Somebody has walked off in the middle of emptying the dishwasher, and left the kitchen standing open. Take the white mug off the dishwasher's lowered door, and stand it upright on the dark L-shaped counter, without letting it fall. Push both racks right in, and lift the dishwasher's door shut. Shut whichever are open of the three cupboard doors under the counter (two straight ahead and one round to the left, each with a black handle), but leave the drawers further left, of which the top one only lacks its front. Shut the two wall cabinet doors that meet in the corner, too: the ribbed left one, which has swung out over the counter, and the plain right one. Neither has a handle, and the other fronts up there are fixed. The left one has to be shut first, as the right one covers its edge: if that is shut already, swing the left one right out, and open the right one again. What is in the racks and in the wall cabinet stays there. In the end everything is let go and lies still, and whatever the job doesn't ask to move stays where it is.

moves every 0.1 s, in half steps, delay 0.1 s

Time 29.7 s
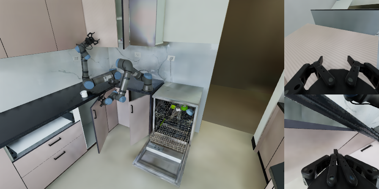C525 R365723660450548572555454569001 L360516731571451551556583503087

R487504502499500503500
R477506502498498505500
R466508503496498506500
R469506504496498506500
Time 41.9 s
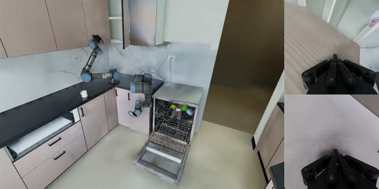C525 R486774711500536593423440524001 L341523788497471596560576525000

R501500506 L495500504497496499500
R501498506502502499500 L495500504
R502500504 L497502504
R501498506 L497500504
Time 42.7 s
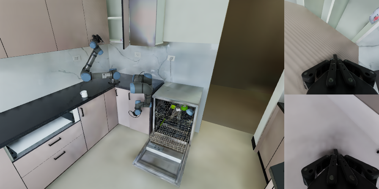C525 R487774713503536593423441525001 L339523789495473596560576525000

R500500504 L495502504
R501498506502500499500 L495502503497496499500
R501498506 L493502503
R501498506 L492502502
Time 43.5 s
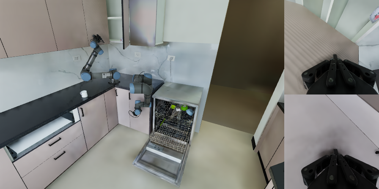C525 R487774714503535594423441524001 L340523790493474596559576525000

L500500500
L502500495
hold
hold
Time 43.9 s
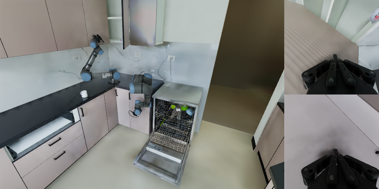C525 R487774714503535594423441524001 L340523789493474596560576525000

hold
hold
R505506478497498499500
R524518420494496496500
R555528336489492492500
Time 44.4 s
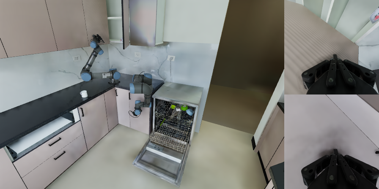C525 R487774712503536593422442524001 L340523789493474596560576525000

R602524263484490485500
R655504220482486480500
R619494313487490486500
R648472319489488485500
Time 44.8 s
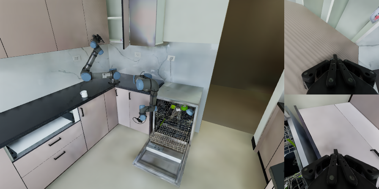C525 R506777672500544590416451524001 L340523789493474596560576525000

R684446324491488482500
R668452340490490483500
R661440383492490484500
R647438412494492487500
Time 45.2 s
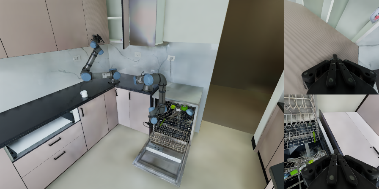C525 R535770644499549587410461521001 L340523789493474596560576525000

R654432409493490486500
R571466464498496492500
R518490491
R503498496
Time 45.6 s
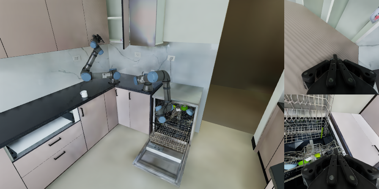C525 R554761633499551586407467518001 L340523789493474596560576525000

hold
hold
R505500511504506500500
R509498523509510500500
R513500532513514500500
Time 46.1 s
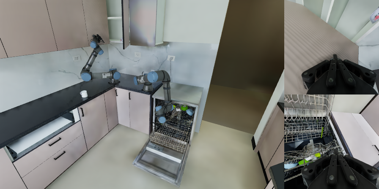C525 R555761634501549587408467520001 L340523789493474596560576525000

R514500533513512500500
R517502532511512499500
R518500529511512499500
R517500532509510500500
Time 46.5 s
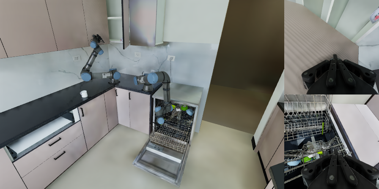C525 R558761639508543590409466524001 L340523789493474596560576525000

R515498531509508500500
R514498533509506500500
R514498533511506499500
R515498535511506499500
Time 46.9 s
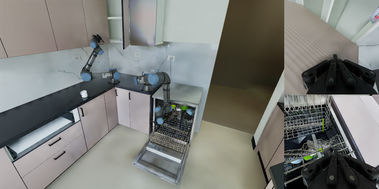C525 R561761644513537592410465527001 L340523789493474596560576525000

R514498533509508500500
R514498533509508500500
R514500533509508500500
R514500533509506500500
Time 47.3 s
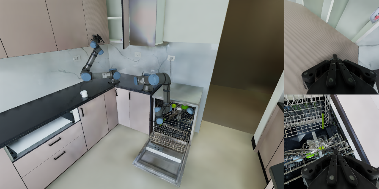C525 R563760649517533593411464529001 L340523789493474596560576525000

R514498533509508500500
R514498533509508500500
R514498533509508500500
R509500523506504499500
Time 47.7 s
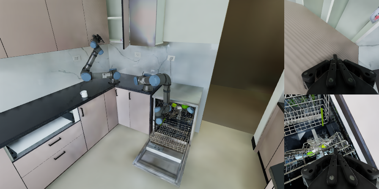C525 R566760655521528594413463531001 L340523789493474596560576525000

R508500521506504499500
R510500522506504499500
R510500522506504499500
R509498520504504500500
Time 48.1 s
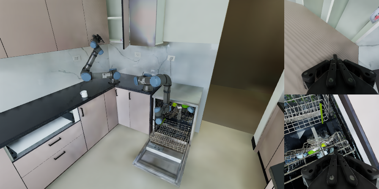C525 R568760658524525594413462532001 L340523789493474596560576525000

R507498519504504500500
R509498523507506501500
R506500517504504500500
R505500515504504500500
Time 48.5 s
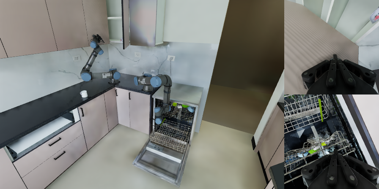C525 R569760661527522594414461534001 L340523789493474596560576525000

R504500513
R507500514504502500500
R505500515504502500500
R504500513
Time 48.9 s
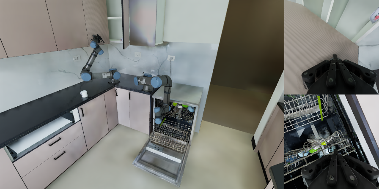C525 R570760663529520594415460534001 L340523789493474596560576525000

R502500510
R502500510502502499500
R502500510
R502500510504502500500
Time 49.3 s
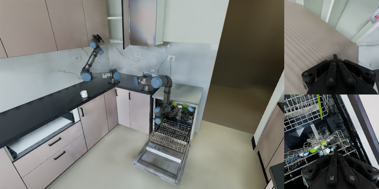C525 R571760665530519594415460535001 L340523789493474596560576525000

R502500508
R502500508
R503500507500502500500
R503500507
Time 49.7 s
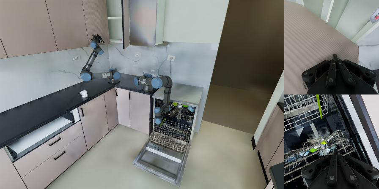C525 R571760666530518594415460535001 L340523789493474596560576525000

R503498507503502501500
R502498508
R502500508
R501500506502502499500
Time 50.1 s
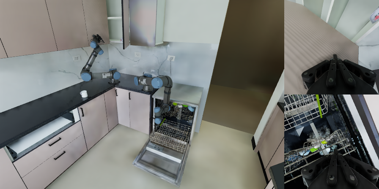C525 R572759667531517593416459536001 L340523789493474596560576525000

R501500506
R502500508
R502500508
R502500508503502501500
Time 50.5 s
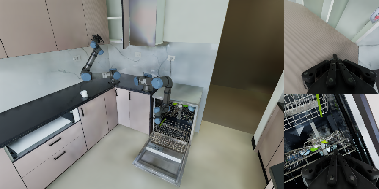C525 R572760668532516593416460536001 L340523789493474596560576525000

R501500506
R500500504
hold
hold
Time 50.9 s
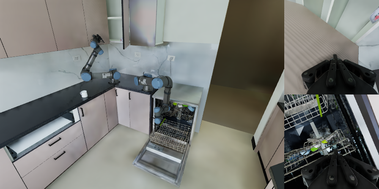C525 R572759668533515593416459536001 L340523789493474596560576525000

hold
R499514480497502499500
R496552422488510497500
R481600343474520497500
R457632284464530499500
R430636265461534503500
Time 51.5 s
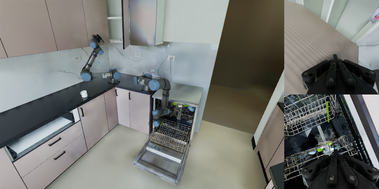C525 R570774645543527586420466550001 L340523789493474596560576525000

R418616291465530506500
R432578357476522505500
R463536436488510503500
R489510485
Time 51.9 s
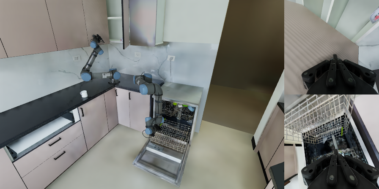C525 R559789617554541574429474566001 L340523789493474596560576525000

hold
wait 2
R492522493498502501500
R470576474495506504500
R441648455488512508500
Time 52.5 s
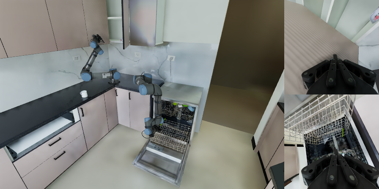C525 R557792615554543572430474567001 L340523789493474596560576525000

R416702449485516510500
R404716462483518510500
R413690480485518511500
R437630494489514510500
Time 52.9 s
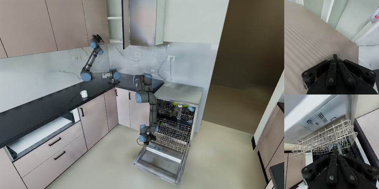C525 R543826607558552563439477576001 L340523789493474596560576525000

R471560500495506504500
R492516502
hold
hold
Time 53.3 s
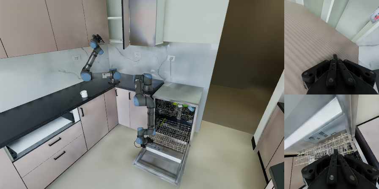C525 R537837607559556558443478579001 L340523789493474596560576525000

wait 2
R505500511
R510498522503500501500
R515496531504498500500
R516492524
